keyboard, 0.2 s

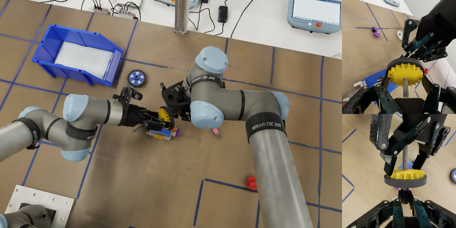R 23 769 250, -26 96 -14, -45 0 89, 19. L -27 760 223, 79 61 6, 51 -60 -61, 78. Camera 972, 0 95 31, 100 0 0

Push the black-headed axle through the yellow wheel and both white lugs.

R> x18 L> d1 f1 w1 x25
